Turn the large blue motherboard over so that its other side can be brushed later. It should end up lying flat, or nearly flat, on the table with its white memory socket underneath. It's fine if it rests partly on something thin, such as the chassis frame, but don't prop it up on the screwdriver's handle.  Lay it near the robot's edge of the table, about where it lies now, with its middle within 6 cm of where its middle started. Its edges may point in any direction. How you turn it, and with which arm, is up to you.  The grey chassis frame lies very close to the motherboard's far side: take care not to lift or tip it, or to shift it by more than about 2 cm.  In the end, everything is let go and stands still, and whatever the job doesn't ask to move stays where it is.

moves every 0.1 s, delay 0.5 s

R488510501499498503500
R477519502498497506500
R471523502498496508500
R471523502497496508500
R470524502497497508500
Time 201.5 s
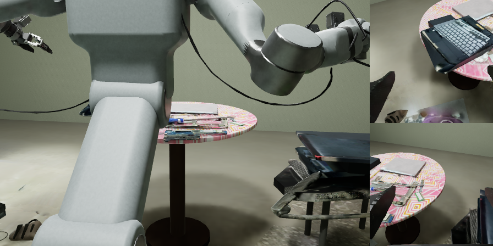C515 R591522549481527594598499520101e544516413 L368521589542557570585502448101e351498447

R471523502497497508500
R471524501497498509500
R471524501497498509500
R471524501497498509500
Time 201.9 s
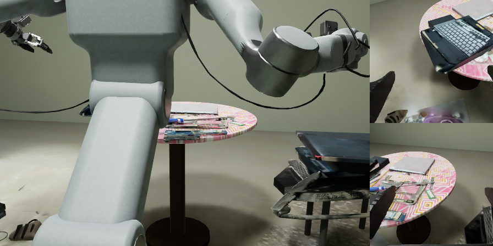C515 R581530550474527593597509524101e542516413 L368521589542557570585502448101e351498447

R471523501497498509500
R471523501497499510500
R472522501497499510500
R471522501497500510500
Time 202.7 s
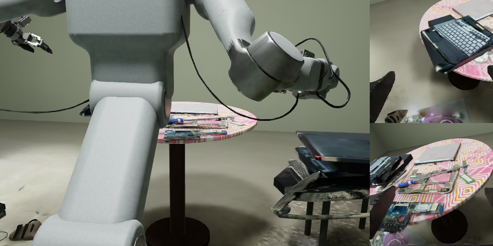C515 R558548551463526589589536527101e534518412 L368521589542557570585502448101e351498447

R472523498497501512500
R473523499497501512500
R473522500497501512500e500498499
R476519500497501511500e505496498
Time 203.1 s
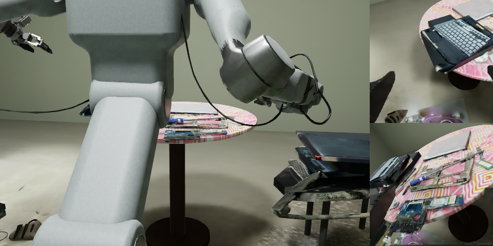C515 R547557552460524589583549525101e530519411 L368521589542557570585502448101e351498447

R483514498497500507500
R488511498498501505500
R489510499499501506500e505497499
R488510500499501506500e510496499
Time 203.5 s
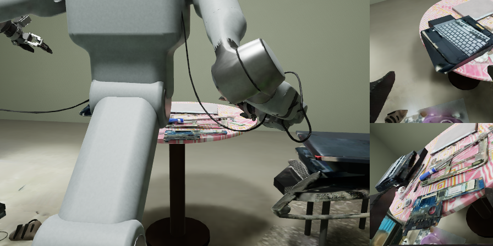C515 R536566552458519589574564521101e527520411 L368521589542557570585502448101e351498447

R489510499498500504500
R491507498499500503500
R494505499499501503500
R495505500499501503500e509496499
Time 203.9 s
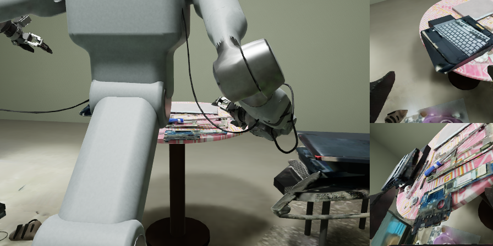C515 R530570551457517589568571519101e528519411 L368521589542557570585502448101e351498447

R494505500499500503500e513496500
R493506498499500503500
R495505499
R498503500
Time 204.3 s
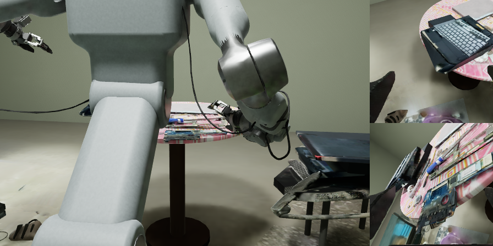C515 R527574551457517589564575517101e530518411 L368521589542557570585502448101e351498447

Re507498500
Re507498500
hold
hold
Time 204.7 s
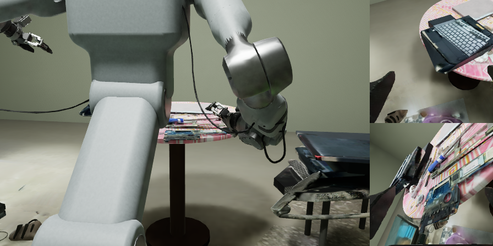C515 R525575551457516589561577516101e532518411 L368521589542557570585502448101e351498447

hold
hold
R493507496498504506492
R487514494496508513492
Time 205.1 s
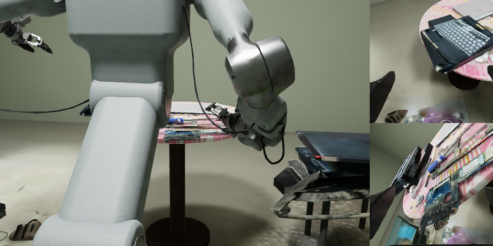C515 R525575551457516589561577516101e531518411 L368521589542557570585502448101e351498447

R483518493496509516485
R484518494496509516489e491499498
R484518495497509516484e499500500
R482520495497508516489
R483520498498508517484
R484518502500507517489e499513508
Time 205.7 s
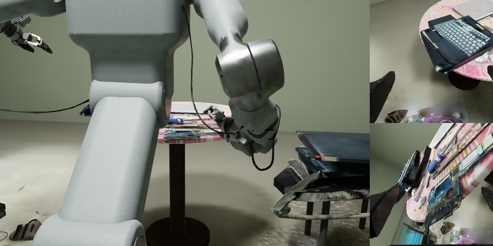C515 R521580549463513592551586508091e527518410 L368521589542557570585502448101e351498447

R485519508500506517483e509517513
R484519511501504516488
R489511509501502510493
R493507511500501506492e513511511
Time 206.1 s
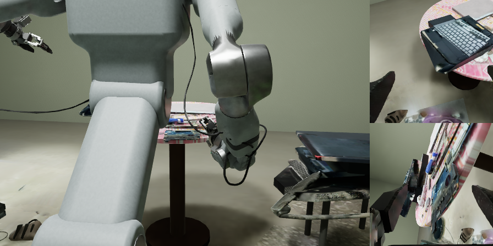C515 R515587548473509596529596499073e523520411 L368521589542557570585502448101e351498447

R496504514501501505494e519511512
R493504515501500504500
R495504512501500504500
R497502508e512507509
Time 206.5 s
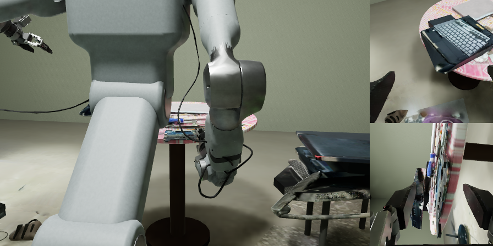C515 R510593551479503598508600498057e522526416 L368521589542557570585502448101e351498447

R498501507e517505508
R497500507
R497500508
R499500508
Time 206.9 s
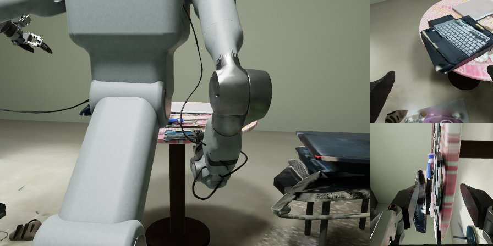C515 R508595556480501598502600499052e526530419 L368521589542557570585502448101e351498447

R499499508501500501500e511505507
R499499506e514503507
R498499503
hold
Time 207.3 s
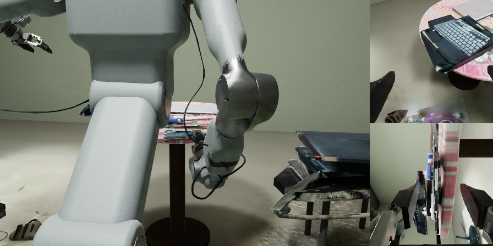C515 R508596559480501598501600499052e530532422 L368521589542557570585502448101e351498447

hold
hold
R501499501500501500460
R500500500500501500460
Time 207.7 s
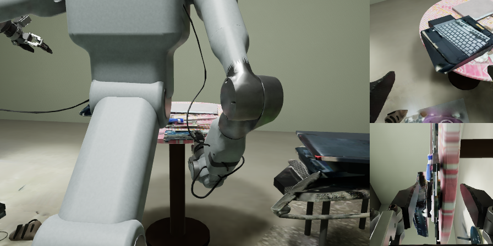C515 R507596561480500598500600500052e532533424 L368521589542557570585502448101e351498447

R500500500500500500460
R500500500500500500478
R500500500500500500490
R500500500500500500490
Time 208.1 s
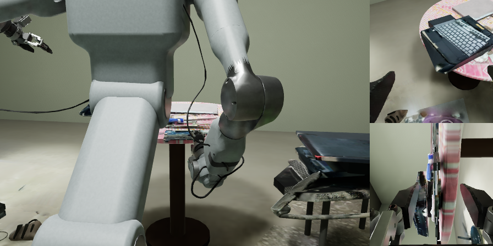C515 R507596561480500598500600500041e532533424 L368521589542557570585502448101e351498447

R500500500500500500490
R500495500
R500490501
R500482501
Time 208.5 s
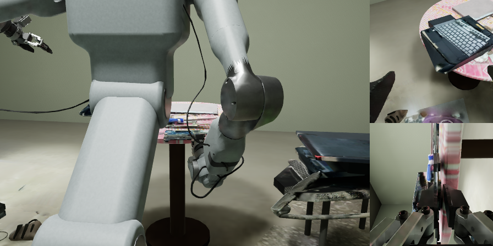C515 R507596561481500598500600500011e532533423 L368521589542557570585502448101e351498447

R502476501
R502470504502500492490e513487491
R501466507503500484490e515486492
R498463508503499481490
R498464508504499482490
R500466508504498482490
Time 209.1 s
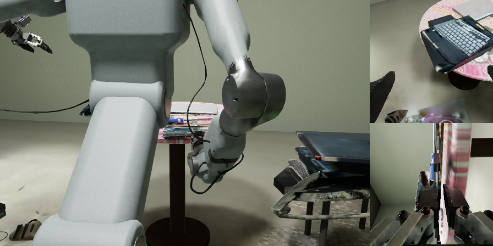C515 R507591561480501598500600499011e534530421 L368521589542557570585502448101e351498447

R502468508504498481490
R502469508505499482490
R501471508505499482490
R501475506504499482490
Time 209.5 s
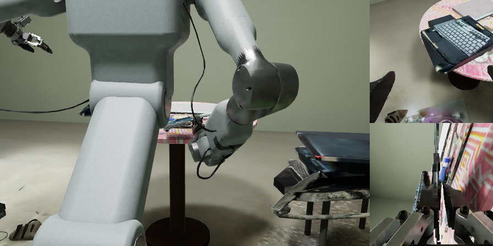C515 R507578564480503598526597502011e539526418 L368521589542557570585502448101e351498447

R502476506505499482490e503494497
R501478506505498482490e501495497
R502480505505499481490
R501482504505499481490
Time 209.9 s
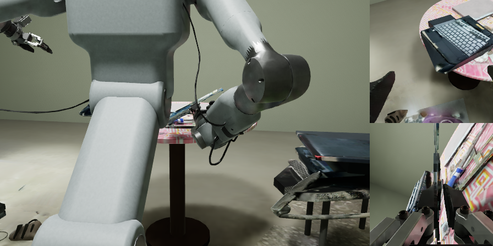C515 R507568567479505598551585507011e543522417 L368521589542557570585502448101e351498447

R501484504505499482490
R501485503505500482490
R501486503505500482490
R501488502505500482490
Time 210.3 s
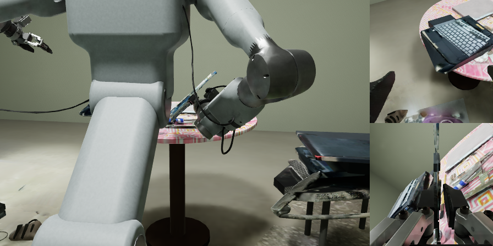C515 R507561569477505597573567513011e544520416 L368521589542557570585502448101e351498447

R501489501505500482490
R501491501505500482490
R501491501505501482490
R501493500505501482490e487499495
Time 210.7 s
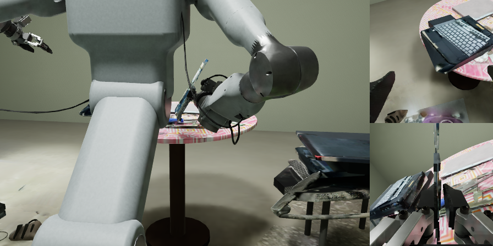C515 R506556570478506597588544518011e545519416 L368521589542557570585502448101e351498447

R501495500504501482490
R503498500504501482490
R502497499504501482490
R502499499504501482490
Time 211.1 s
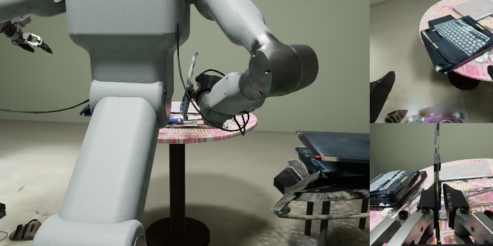C515 R506553570479505598597516520011e544518415 L368521589542557570585502448101e351498447

R502500499504501482490
R503503499504501482490
R503505498504501482490
R503507498504501481490
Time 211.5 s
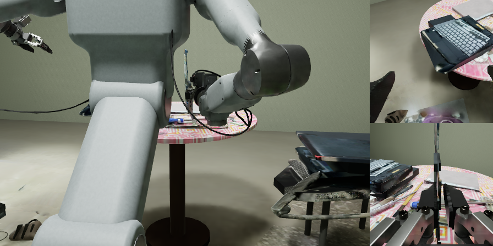C515 R506553569481506598597488520011e540518413 L368521589542557570585502448101e351498447

R503508498503501482490
R503509498503500482490
R502509497504500482490
R503512497504500482490
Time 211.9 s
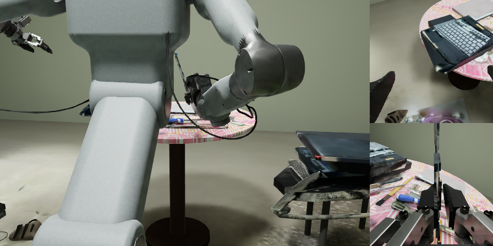C515 R506554569483505598590460518011e537518412 L368521589542557570585502448101e351498447

R502514497504500482490
R502516497504499481490
R502518497503499482490e507504505
R503521497504499482490e508505506
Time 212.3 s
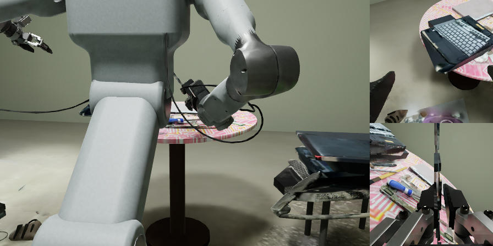C515 R507558567484504599575436515011e535519412 L368521589542557570585502448101e351498447

R502523496504499482490
R503527495504499482490
R503528495504499482490
R504531495504499482490
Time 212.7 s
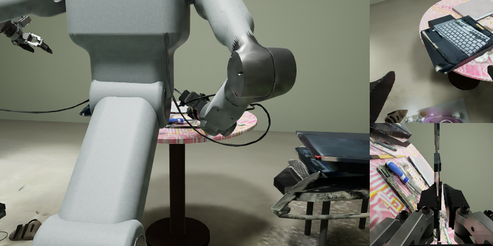C515 R507565566484504599555417512011e534520413 L368521589542557570585502448101e351498447

R504532494504499482490
R503520497502500489490
R502518497502500492490
R501517497504499490490e505508508
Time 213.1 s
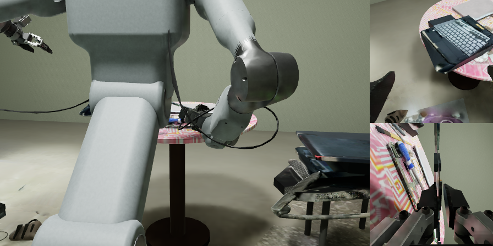C515 R508575564483502598529405508011e536523415 L368521589542557570585502448101e351498447

R501521496503500490490e506508509
R500513497502500493490
R499510499501499497490
R500509501
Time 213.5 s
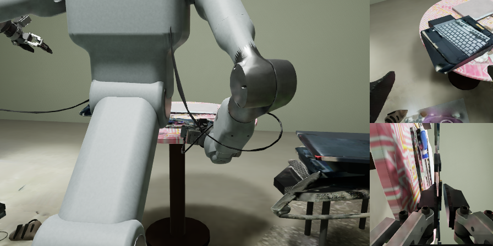C515 R509584562482501598510401503011e536526418 L368521589542557570585502448101e351498447

R500508501
R499506501
R499505501
R499504501
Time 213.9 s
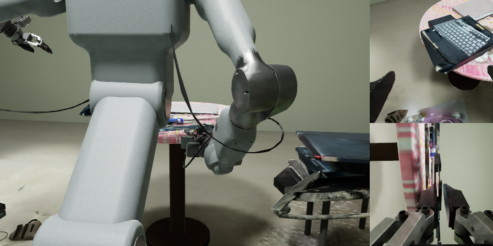C515 R510591560482501598500400501011e537528420 L368521589542557570585502448101e351498447

R499504500
R499503500
R499503501
R498501501
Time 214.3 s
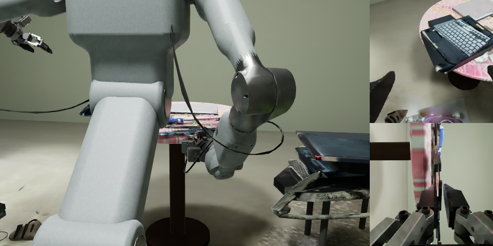C515 R510594561482501598500400501011e537530422 L368521589542557570585502448101e351498447

hold
hold
hold
R499499500500500500535
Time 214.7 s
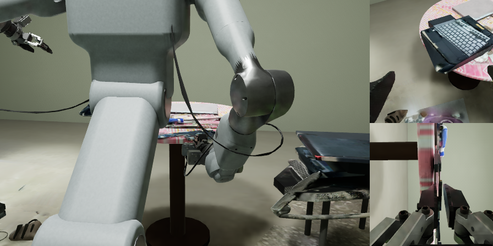C515 R510596561482501598500400501011e537531423 L368521589542557570585502448101e351498447

R499499500500500500535
R500500500500500500528
R500501500500500500510
hold
hold
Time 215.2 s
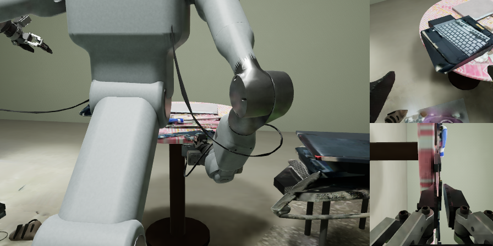C515 R510596561482500598500400500016e537531423 L368521589542557570585502448101e351498447

hold
hold
R502499489
R504499478
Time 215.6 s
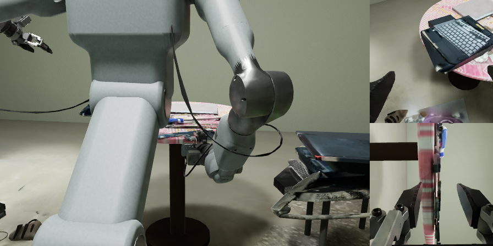C515 R510596561482500598500400500044e537531422 L368521589542557570585502448101e351498447

R508498469496500501513
R510494468494501502513
R508492475496500501509
R507485481492500503510
R510477483487501504508
R507469488487501504511
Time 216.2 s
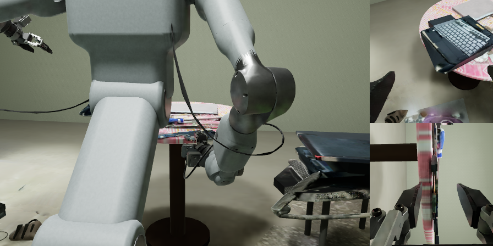C515 R511596554481501598501400502048e538526419 L368521589542557570585502448101e351498447

R506468495487501504507
R503478500493501502505
R501488501
Re505498501
